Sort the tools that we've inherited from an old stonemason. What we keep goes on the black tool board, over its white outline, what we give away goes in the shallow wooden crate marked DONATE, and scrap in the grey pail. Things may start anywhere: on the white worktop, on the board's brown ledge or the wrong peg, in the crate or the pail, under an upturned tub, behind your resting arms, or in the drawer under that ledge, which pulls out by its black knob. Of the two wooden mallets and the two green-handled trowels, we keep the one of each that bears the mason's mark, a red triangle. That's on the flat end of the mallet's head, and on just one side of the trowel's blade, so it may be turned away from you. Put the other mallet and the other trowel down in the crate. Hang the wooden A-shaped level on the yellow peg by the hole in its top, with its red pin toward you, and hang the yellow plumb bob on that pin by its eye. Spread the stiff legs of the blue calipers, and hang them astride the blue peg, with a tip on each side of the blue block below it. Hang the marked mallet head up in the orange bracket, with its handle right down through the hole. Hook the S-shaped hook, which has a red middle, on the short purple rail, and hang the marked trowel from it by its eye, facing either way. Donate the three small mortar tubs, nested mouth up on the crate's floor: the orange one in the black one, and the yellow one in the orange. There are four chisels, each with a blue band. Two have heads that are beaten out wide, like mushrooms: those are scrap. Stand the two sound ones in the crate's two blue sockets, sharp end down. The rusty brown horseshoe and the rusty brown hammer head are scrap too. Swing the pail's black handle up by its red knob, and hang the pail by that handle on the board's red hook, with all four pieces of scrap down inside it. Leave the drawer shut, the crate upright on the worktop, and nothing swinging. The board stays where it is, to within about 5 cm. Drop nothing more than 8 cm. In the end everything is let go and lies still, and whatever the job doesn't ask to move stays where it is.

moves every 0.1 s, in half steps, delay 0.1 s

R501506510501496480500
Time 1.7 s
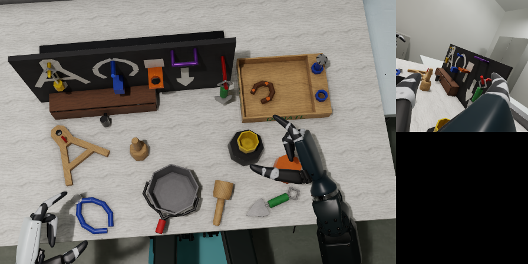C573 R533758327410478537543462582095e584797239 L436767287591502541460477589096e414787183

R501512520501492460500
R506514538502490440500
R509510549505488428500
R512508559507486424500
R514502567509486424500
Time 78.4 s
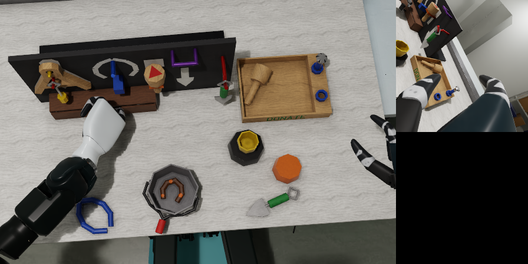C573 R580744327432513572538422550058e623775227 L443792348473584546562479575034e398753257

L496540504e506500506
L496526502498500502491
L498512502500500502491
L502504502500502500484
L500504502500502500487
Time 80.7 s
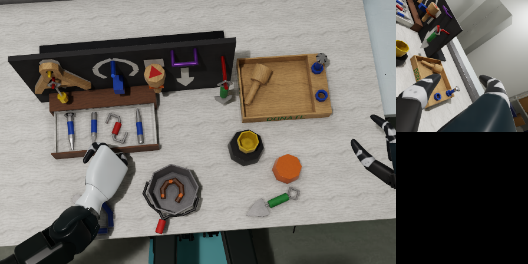C573 R580744327432513572538422550058e623775227 L444797323472585545562480576019e390756243

L501502492
L500502494
L500502494
L500502494
L500502496
hold
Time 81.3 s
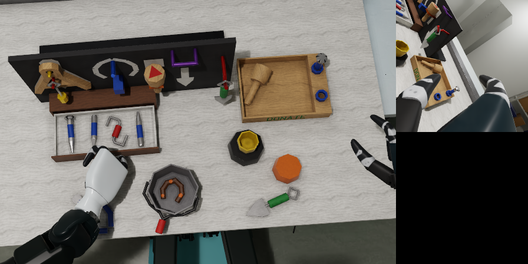C573 R580744327432513572538422550058e623775227 L445797322472585545562480576019e390756242

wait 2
L500500498500500502514
L500500498500500502510
L502498498500502500517
L500496502500500500512
L500496502500500500508
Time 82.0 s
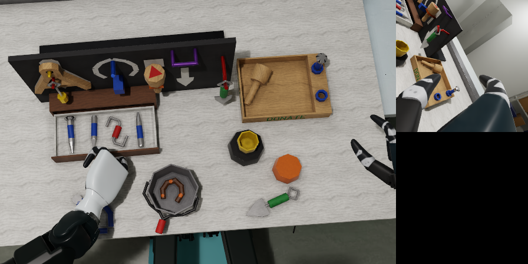C573 R580744327432513572538422550058e623775227 L445797321472585545562480576027e390756241

L502496502
L502484500
L504472496
L506452492
L508438493
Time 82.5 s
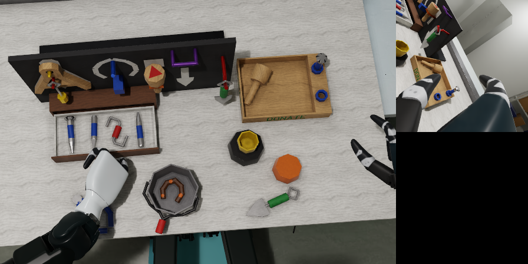C573 R580744327432513572538422550058e623775227 L445794319472585544562481576028e389753242

L514424503502520506500
L517418515499538514500
L509420543501552520508
L508428563500560524508
L499452578498558526510
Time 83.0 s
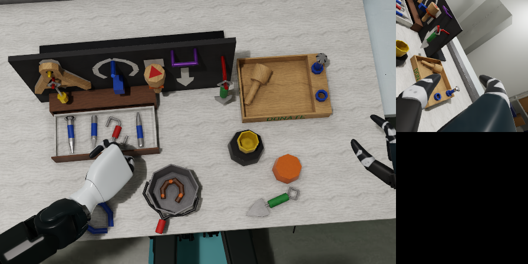C573 R580744327432513572538422550058e623775227 L451781322480585549587492549032e388737249

L501468586498558526508
L497488584498554526507
L497498580500552526505
L500508564501540520500
L503514548499528514500
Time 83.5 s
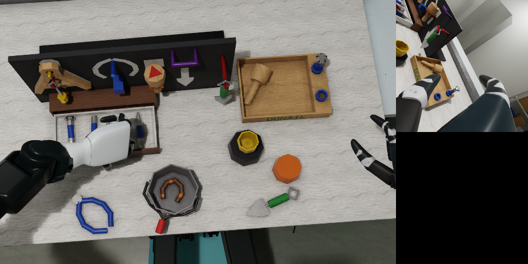C573 R580744327432513572538422550058e623775227 L451781337489584553599510504037e396719265

L504508526499514508500e536486532
L503500514e519486515
L503492508
L504492506
L502496504
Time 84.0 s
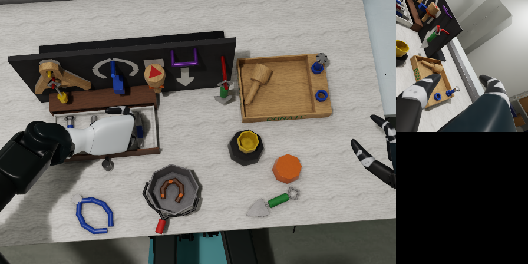C573 R580744327432513572538422550058e623775227 L452783340489584553599514498037e401716270

L502496504
L502496502
hold
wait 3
L500516504
L497532510
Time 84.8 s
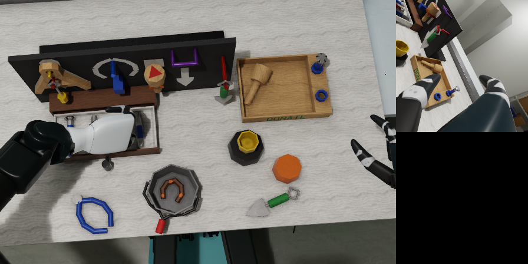C573 R580744327432513572538422550058e623775227 L452782341490584554599513498038e402717271

L495548510
L494554508e521516517
L496546506e523506517
L494538504
L496526506
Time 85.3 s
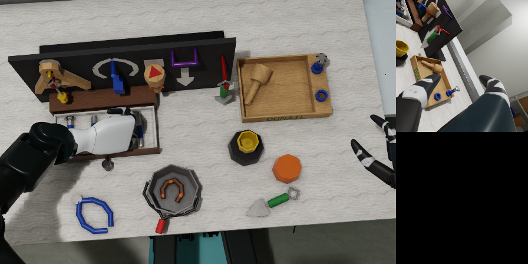C573 R580744327432513572538422550058e623775227 L451792343489584553599514498038e406721274

L498524506
L498528504
L498528504e517506513
L496522502500500500490e517500511
L494516500500502502490
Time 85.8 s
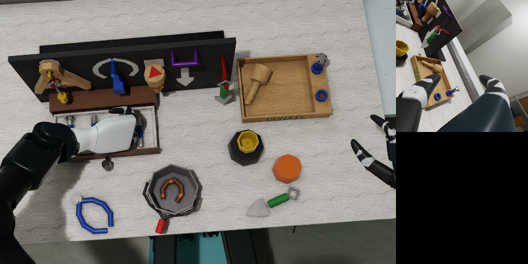C573 R580744327432513572538422550058e623775227 L451797345491584554599512499038e408723276

L494512500500502502481
L494512502498500502485
L494510500498500502479
L496508498498500502485
L498506496498500500489
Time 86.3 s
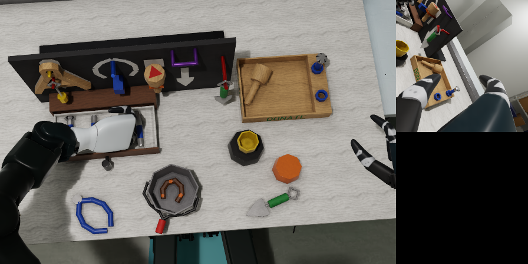C573 R580744327432513572538422550058e623775227 L451797345491584554599512498015e410723277

L498506498500500500489e506494504
L498508496500500502489e506494504
L496508496
L496504498
L498504498
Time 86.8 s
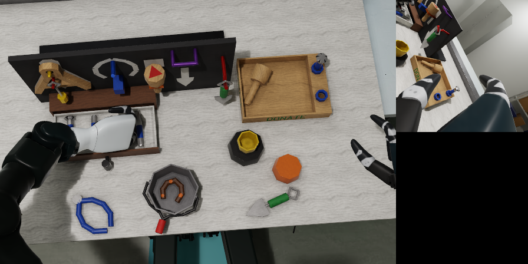C573 R580744327432513572538422550058e623775227 L451797346491583555599512498015e410722277

L498506498
L498504498
L496504498
L498504498
L498504498
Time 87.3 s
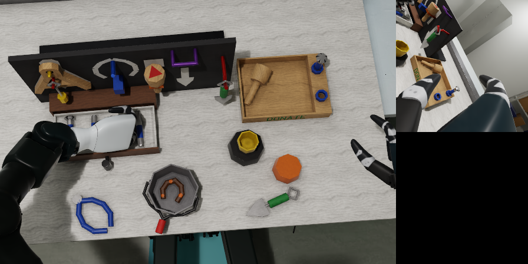C573 R580744327432513572538422550058e623775228 L451797346491583554599513498015e411722277

L498504498
L498504498
L498504498
R472510504509498485500 L498488498
R445520511520496469500 L498470498
R403526512529490458500 L502456498
R381524515533488450500 L505440508502500496490
R363516509535486448500 L523412511506492474490
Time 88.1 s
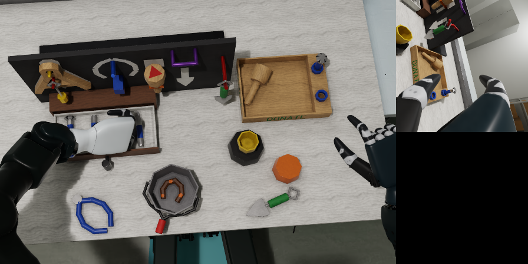C573 R565750330436522573509407536058e619777234 L449795343488585552599515498015e408719276

R357506507537486450500 L537392510509484454490
R356500503537484452496 L550392505506476442490
R354498499535484454500 L556400504500470436490e464492470
R354498497535486452500 L564422496492468437490e473506478
R352498495535486450500 L569438492488466441490
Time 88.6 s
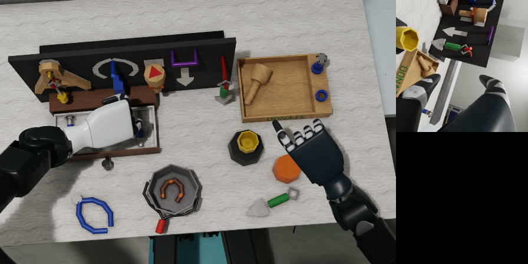C573 R536755331441529575466407510058e609779248 L459777344512586550595476519015e403716271

R352498495537484448500 L573452491482466443490
R352498495539484446500 L575464489478466442490
R370502500537486450500 L573476491473466444490
R386502501533486454500 L575486489469468446490
R418502503526490462500 L573494489465470448490
